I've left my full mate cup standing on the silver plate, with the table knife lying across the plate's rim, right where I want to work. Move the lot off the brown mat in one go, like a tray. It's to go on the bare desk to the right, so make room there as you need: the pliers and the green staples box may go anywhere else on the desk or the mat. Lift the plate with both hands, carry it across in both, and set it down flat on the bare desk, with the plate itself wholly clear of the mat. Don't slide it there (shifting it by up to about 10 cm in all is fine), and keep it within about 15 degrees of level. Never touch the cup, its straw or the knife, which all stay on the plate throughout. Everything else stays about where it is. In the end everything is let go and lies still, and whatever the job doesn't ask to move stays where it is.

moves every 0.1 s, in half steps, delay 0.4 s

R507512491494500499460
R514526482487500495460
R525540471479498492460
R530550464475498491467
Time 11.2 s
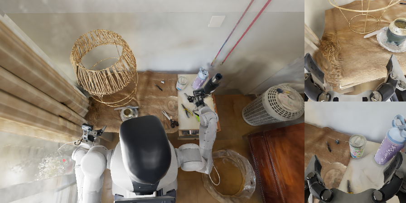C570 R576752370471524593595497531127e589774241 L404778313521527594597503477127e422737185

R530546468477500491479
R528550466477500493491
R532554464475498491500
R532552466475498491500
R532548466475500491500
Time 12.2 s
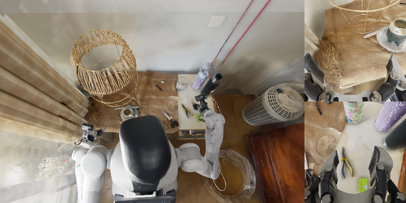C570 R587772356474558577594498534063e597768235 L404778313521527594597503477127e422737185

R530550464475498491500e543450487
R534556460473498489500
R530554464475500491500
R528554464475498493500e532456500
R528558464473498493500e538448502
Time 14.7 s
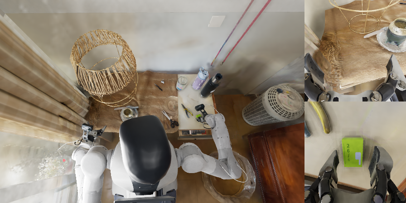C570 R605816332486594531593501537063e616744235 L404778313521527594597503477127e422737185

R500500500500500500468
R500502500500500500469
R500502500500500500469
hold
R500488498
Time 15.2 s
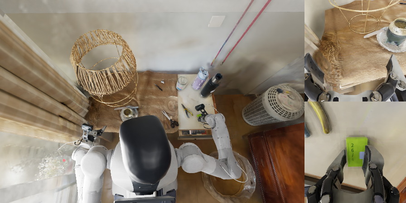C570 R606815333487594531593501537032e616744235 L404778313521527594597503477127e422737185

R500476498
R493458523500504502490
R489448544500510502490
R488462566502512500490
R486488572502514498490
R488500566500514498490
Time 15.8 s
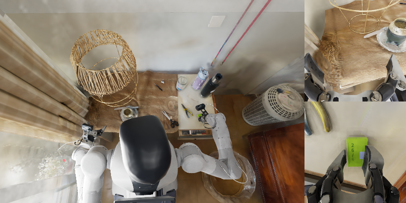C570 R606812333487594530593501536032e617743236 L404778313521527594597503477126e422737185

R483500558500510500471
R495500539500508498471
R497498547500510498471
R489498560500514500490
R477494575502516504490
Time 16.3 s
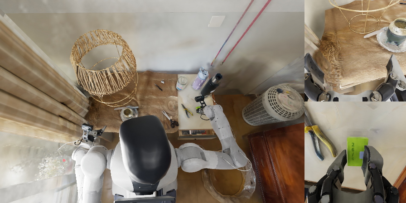C570 R602807347490594532597502525030e622734250 L404778313521527594597503477126e422737185

R477492579504516504490
R479494575502514502490
R483494544502508502490
R486506534502506502490e489502529
R492518531500506502490e489500529
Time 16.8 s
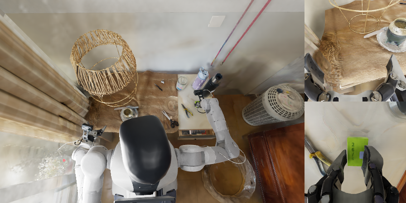C570 R600808362495594532599500513030e617743263 L404778313521527594597503477126e422737185

R491518529500506502490
R493514525
R494510517500504500490
R495510509
R494512503
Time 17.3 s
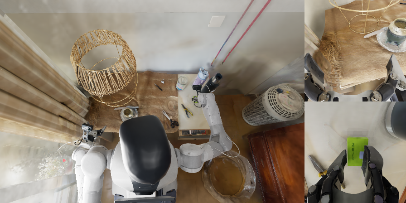C570 R598809372497594533600501505030e612749273 L404778313521527594597503477126e422737185

R496516500e504494502
R496516500e504492502
R502514500
R500510502
R498506500
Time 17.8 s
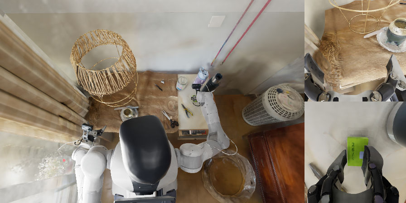C570 R597812375498594534600501503030e609750276 L404778313521527594597503477126e422737185

R496504500
R494502501
R494502501
R494502501
R494502501
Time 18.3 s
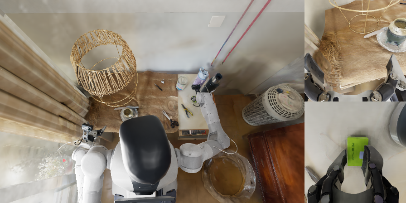C570 R597815375499594534600501503030e610750276 L404778313521527594597503477126e422737185

hold
hold
R498502500500498502521
R498500500500498500521
R500500498500500500518
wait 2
R502498502
hold
R502482502
R502468500
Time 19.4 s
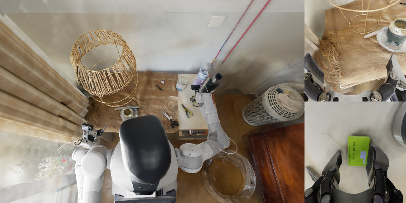C570 R597816375498594534600501503050e610750276 L404778313521527594597503477126e422737185

R487450491502490500500
R474442481500480500500
R462464468500468500500
R455488463502462500500
R450504455500462498500
R448502454500462498500e520472480
R448504454500460500500e518472482
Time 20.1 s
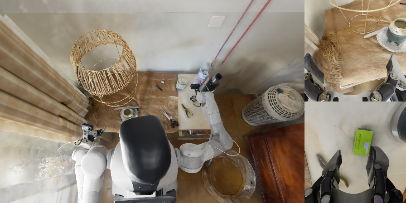C570 R593806372494594533599502514050e613746274 L404778313521527594597503477126e422737185

R454506455498462498500
R472506471498478500500
R480518480500486500500
R484528484500486498500
R482530480498486500500
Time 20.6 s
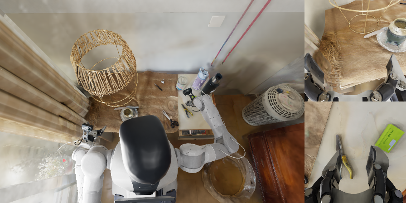C570 R580805362483594530588501547050e617741269 L404778313521527594597503477126e422737185

R484524486498488500500
R493522491498494500500
R496520496
R500520498
R498520498
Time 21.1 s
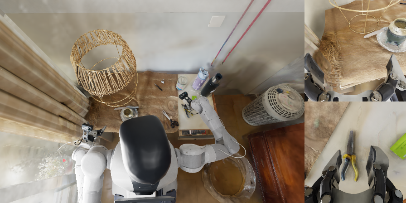C570 R575810357479594527581501559050e618741267 L404778313521527594597503477126e422737185

R500518498
R500518498
R500514500
R498508498
R498504498
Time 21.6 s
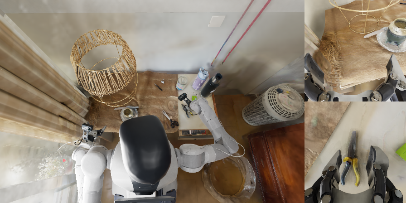C570 R575814356478594526580501560050e617742267 L404778313521527594597503477126e422737185

hold
hold
R500502500500500500460
R500502500500500500460
R500502500500500500463
R500502498500500500480
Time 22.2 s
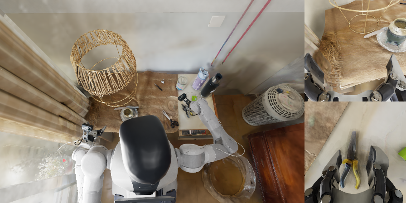C570 R575816356478594526580502560050e617743267 L404778313521527594597503477126e422737185

R500502500500500500481
R500502500500500498481
R500486498
R500472498
R480452518502510502490
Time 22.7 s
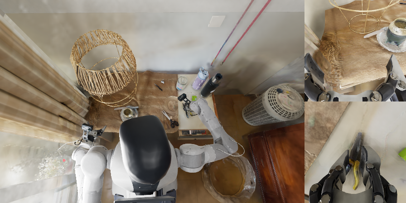C570 R574816356478594526580502560020e617743267 L404778313521527594597503477126e422737185

R461440541502520502490
R439456549504522502490
R438478554504524502490
R439494545500524502490
R441494547502524502490
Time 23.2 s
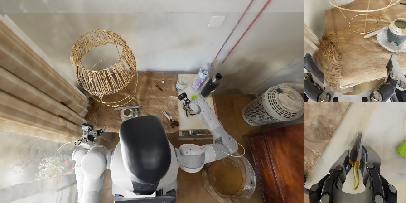C570 R573811357481595526583501555020e616743269 L404778313521527594597503477126e422737185

R441494547502524502490e460512557
R443494545500524502490e462502557
R445494547502524500490
R443494547502524500490
R443494543500524500490
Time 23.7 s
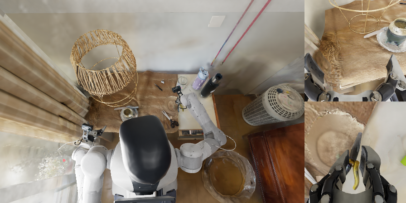C570 R558807369487594531594501535020e605753281 L404778313521527594597503477126e422737185

R452502540500520500490e457492549
R462510533502516502490e468488538
R475512527502514500490
R476510521500510500490
R484504516500506500490
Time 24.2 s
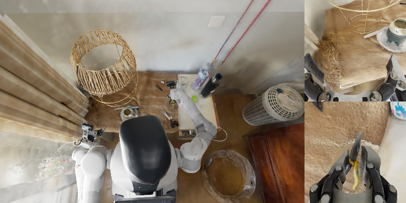C570 R544808379494594533599501513020e593755294 L404778313521527594597503477126e422737185

R493508509
R499510506e503490506
R500514502e507490505
R506512503
R506510503
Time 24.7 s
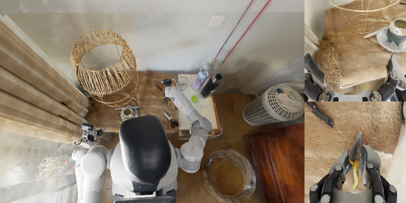C570 R538811384497594533600501504020e586754300 L404778313521527594597503477126e422737185

R504512502
R500508502
hold
hold
hold
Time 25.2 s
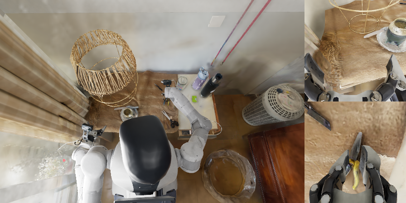C570 R538814385498594534600501504020e586753301 L404778313521527594597503477126e422737185

hold
R500500500500500500517 L504502502503506506460
R500500500500500500517 L506506503505512511460
R500492500500500500514 L511512507508520517460
R500484500 L513516509511524523460
R500464502 L513516509513526525460
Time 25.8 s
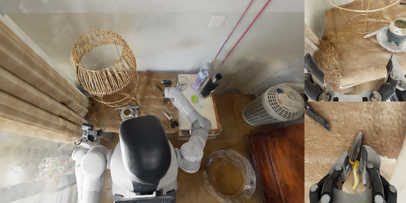C570 R538815385498594534600501504021e586754300 L404778313522527594597504476120e421737186

R502450502 L515518508513528525460
R489446491499500506500 L515518508513528525472
R475452479497500512500e524476501 L513518509513526525485
R464472466494498519500e523486493 L513518509513526525500
R463486462494496521500 L515516508511526525500
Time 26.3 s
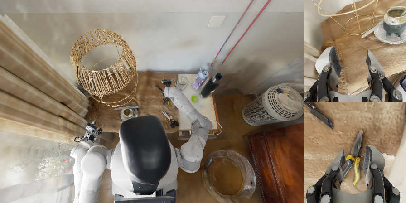C570 R538811384497594533600502504036e587752301 L407780315535523591588525459045e414739189

R459496457493496523500 L515516508511526525500
R457498457493498523500 L515516508513528525500
R457498457493498523500 L513518509513528525500
R457498457493498523500 L513518509513528527500
R459496457492498521500e512510482 L515516508513528527500
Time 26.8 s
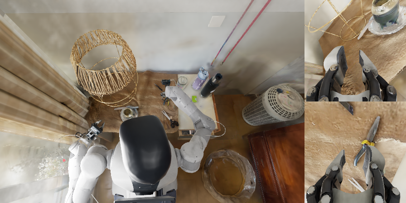C570 R529803377482594528598517505036e591750300 L411784317551523583567549444024e402740195

R456496455490496521500e510508483 L515516508513526525500
R459498457492496521500 L515516508513526525500
R459498457493498523500 L515518508511528525500
R458498455491498523500 L515516510511528525500
R457498457491496523500 L515516510513528527500
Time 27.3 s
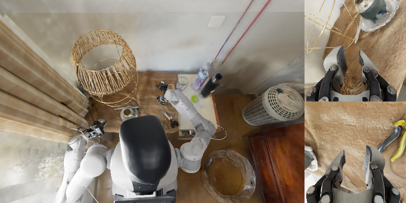C570 R517803366462590520592538506036e592755294 L415788319565528571537569439024e390740203

R454498455493496523500 L515518508513528527500
R452496455493496523500 L515518508513526525500
R452498453491496523500 L515518508513526525500
R452498455491498523500 L517518508513528525500
R452502455490498521500 L517518510513528525500
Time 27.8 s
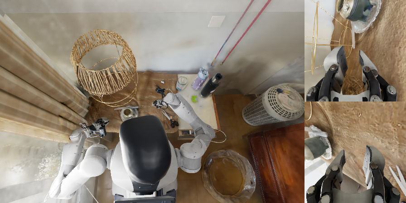C570 R505802355443582512582557504036e592760288 L419792321573537557504581442024e381739212

R451502457492496521500 L517518510513528527500
R451506461494496521500 L519520510513528527500
R454510465494498517500 L521518512513528525500
R473508479495500509500 L515510508508516513500
R479514490 L517514510508514513500
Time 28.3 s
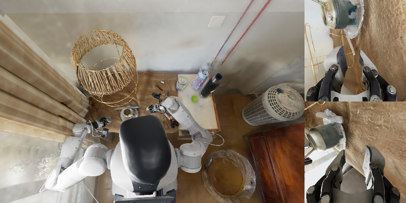C570 R494801344429570505570571502036e590767282 L422796323576547545475585454024e375737221

R477520497498500502500 L521524510508518517500
R477520493 L521518510508518515500
R486516498 L517514508505508507500
R492510499 L513512507
R496508500 L513514505e494496517
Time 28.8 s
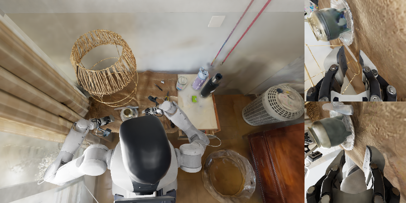C570 R484804338421561501561579500036e585771278 L427802326573559535449581470024e372737229

R496506500 L509512505e490492519
R496506500 L508512501
R496506500 L508510503
R496506500 L509510505
R496504500 L506508503
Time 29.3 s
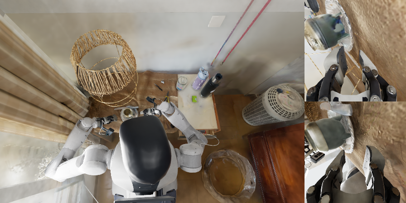C570 R481807337420561500561580499036e583773278 L431805328572561533444579476024e371738234

L502504502e495494511
Le493490511
hold
hold
hold
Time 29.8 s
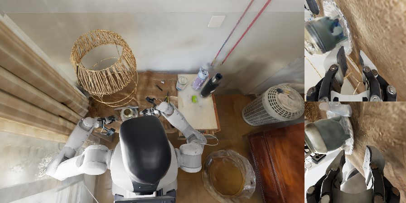C570 R480808337420561500561580499036e582773278 L433807328572561533444579476024e371739236

hold
R490510499500500502488 L509510507
R478520501500500502488 L518518514
R484518498500500500492 L515514508
R486512498 L515508508
R482510498 L515510508e498500520
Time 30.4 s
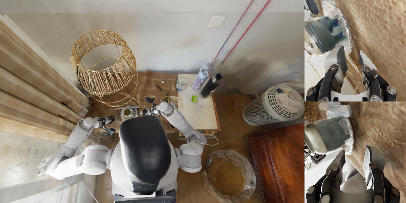C570 R479808338420561501561580500034e582773278 L433808328572562533443579476024e370738237

R479510496 L517508508e496498521
R484508500 L513508505
R490506501 L510506503
R492502501 L508504503
R490502499 L510504503e496496515
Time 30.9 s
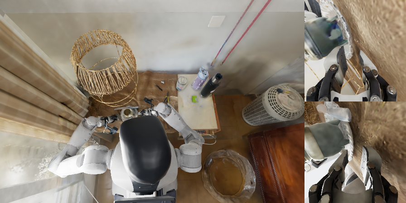C570 R475811337420560501560580500024e578774279 L437811331572561533444579476024e372741240

R488502499 L511504505e496496517
R488504499 L510504503
R492502501 L506502503
hold
hold
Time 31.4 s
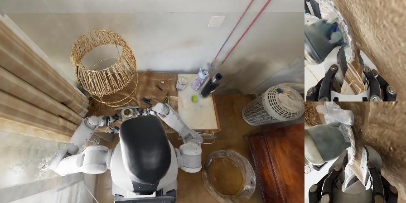C570 R472812337420560501560580500024e576775279 L440812332572561533444579476024e372741242

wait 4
R500500500500500500495 L500502500500502500495
R500500500500500500495 L500500500500502500495
R500500500500500500492 L500500500500500500492
R500500500500500500492 L502500498500500500492
R500500500500500500492 L502500498500500500492
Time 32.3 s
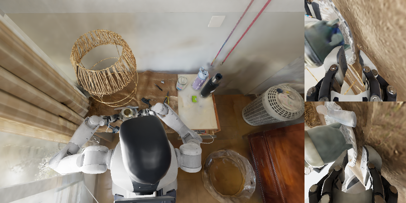C570 R470813338420560501560580500024e575775280 L441812333572561533444579476024e372742243

R500500500500500500494 L500498500500500500494
R500500500500500500495 L500498500500500500495
R500500500500500500495 L500500500500500500495
R500498498500500500495 L502498500500500500495
hold
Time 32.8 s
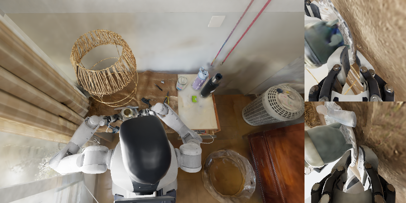C570 R470813338420560501560580500011e575775280 L441812333572562532443579476010e372742243

hold
hold
R498498498498498500506 L502498502500500500506
hold
hold
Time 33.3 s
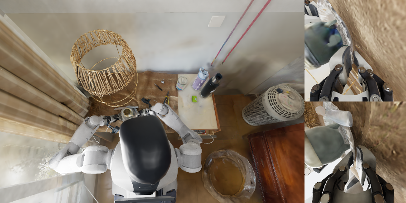C570 R471813338421561501561579500004e575775280 L441812332571562532443578475004e372741243

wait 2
R500496496500500500490 L502494498500500498490
R499490492 L501488494
R502474484 L504474485
R505464477 L508462479
R529464476500502502498 L532462480502502500497
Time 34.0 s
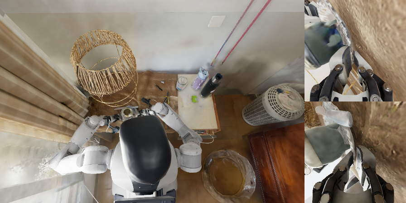C570 R471813338421561501561579500004e575775280 L441812333571562532443578475004e372741243

R554468478 L556466483500504500497
R539480485 L541478491e497496508
R544490495500502500498 L546488501502504498497e504510516
R560496495500504500498 L563494503502506500497
R558498495 L561494503
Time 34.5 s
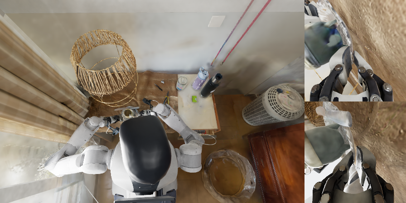C570 R475806334420561502561580499003e580774277 L445806329572562532443578475004e370737241

R558498497500504500498 L561496505500506498497
R568500498500506500498 L569496506500506498497
R560500499 L563496505
R560500499500504500498 L563496507502506498497e516522536
R568500500e532484464 L571496508502506498497e520522546
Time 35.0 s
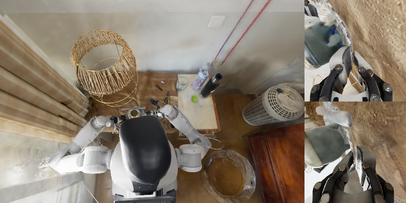C570 R486804333421561504560580497003e589772272 L456804328572562530442578477004e371741244

R560500499500504498498e527486469 L563498505500506498497
R560502497500506498498 L563498505500506500497
R568500498 L571498506500506500497
R560500499500504500498 L563498505e521514544
R560500499 L563498505500506498497e520508550
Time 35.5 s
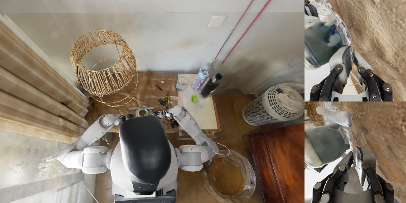C570 R504804333421560507560580494003e599767264 L473804330574562526441578480004e378749253

R568502496500504500498 L571498506500508500497
R560502499 L563498507
R560502499500504500498 L563498505500504498497
R568502498500506500498 L571498506500506498497e534508552
R562502497 L565498504502506498497e528500553
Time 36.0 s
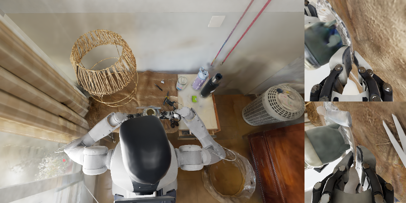C570 R517804333421560510560580492003e606762258 L487804331575562523440578482004e383754262

R562504497498504498498e514480478 L565498504502506500497
R568502498498504498498e513480476 L573498505500506498497
R560500499500504500498 L563496507
R560500499500504500498 L563496507500506498497e540500546
R568502498500506500498 L573496505500506500497e546496553
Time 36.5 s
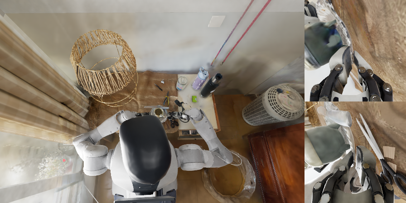C570 R535804333422560514559580490003e612754251 L504804333576562520440578485004e393758273

R560502499 L565496506502506500497
R560502497498504498498 L565496504502506500497
R568500498 L573496505500506498497
R560500499500504500498 L565496504500506498497
R560500499 L565496504502506498497e550492534
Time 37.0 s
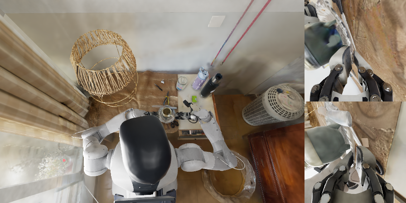C570 R549804333422560518559580488003e615749247 L519804334576562517439578487004e403759282

R568500498500504500498 L573496505502506498497e557488538
R560500499500504498498 L565496506
R560500499498506498498 L565496506500506500497
R566500500 L573494505500506500497
R561498501500504500498e513474507 L565494506
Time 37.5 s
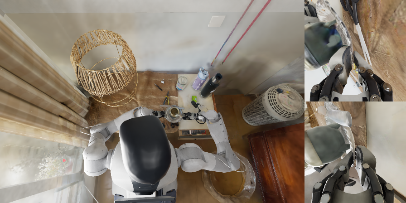C570 R564804333423560520558580485003e617746245 L534804335577562514439578489004e415760289

R561498501e515470508 L565494506502506498497
R566500498500504500498 L573496505502506498497
R560500499 L565496504
R561502501500504498498 L565498504500504498497e564474517
R561506501500504498498e513470521 L567502508500506498497e570468516
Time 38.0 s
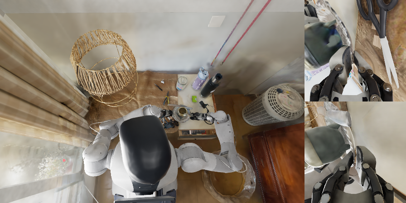C570 R582804334424560524558580482003e619742244 L551804337577562510438578492004e432757296

R552506500500504500498e514466520 L557502507
R536518498 L540512501
R524526497 L530522500500502500497
R520526498498502498498 L524522501
R516520498e502496514 L520516502
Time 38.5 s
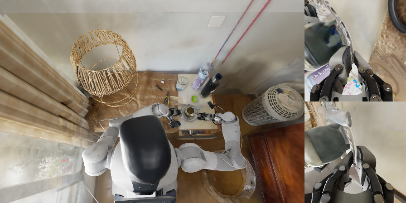C570 R596805334425560527557580481003e620738247 L566805339578562507438579495004e446752299

R508512499e504490514 L514508500502502498497
R504510500 L510506499
R502512498 L506508499
R502514498 L506510497
R502514498 L506510497
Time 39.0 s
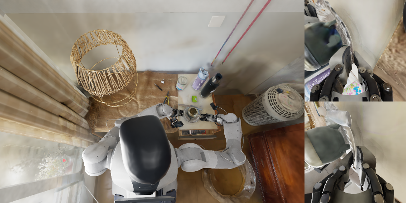C570 R603810334426560528557580479003e621737251 L572810339578562506438578496004e456750298

R500512498e501496510 L506510497
R500512498e503494512 L506508497
R502508496 L505506495e506492503
R500506496 L503504494e505492505
R497504494 L501506494
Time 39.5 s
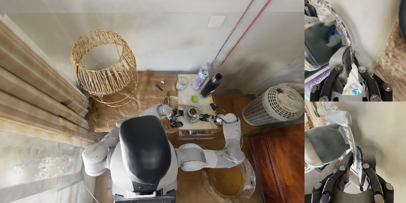C570 R603813334426560529556580479003e620738252 L573813340578562506438579497004e458749297

R495504495 L501506494
R495504495 L499504494
R495504495 L499504494
R495504495 L501506494
R495504495 L501506494
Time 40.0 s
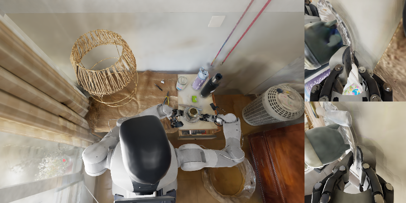C570 R604814334426561529557579479003e621738253 L573813340579561506439579497004e459748298

R495504495 L501506494
R495504495500498500517 L501506494498500502516
R495504495500498500517 L501504494498500502516
R500502496498498500512 L500506496498500502512
R506500499 L494510501
R506500503 L494508501
L498504500
